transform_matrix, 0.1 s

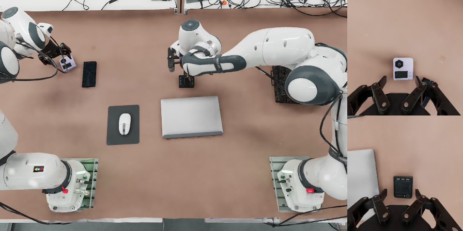R 496 -26 46, -10 0 -100, 99 -1 -10, 88. L 602 646 51, 3 -8 -100, 46 -88 8, 88. Camera -48 35 1022, 32 1 -95, -1 -100 -1
right matrix: 0.010 0.995 -0.099 0.496 1.000 -0.010 0.000 -0.026 -0.001 -0.099 -0.995 0.046; gripper: 0.088
left matrix: 0.886 0.463 0.026 0.602 0.464 -0.882 -0.080 0.646 -0.014 0.083 -0.996 0.051; gripper: 0.088

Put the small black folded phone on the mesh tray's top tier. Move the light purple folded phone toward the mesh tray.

left matrix: 0.884 0.466 0.050 0.619 0.468 -0.879 -0.095 0.648 0.000 0.107 -0.994 0.045
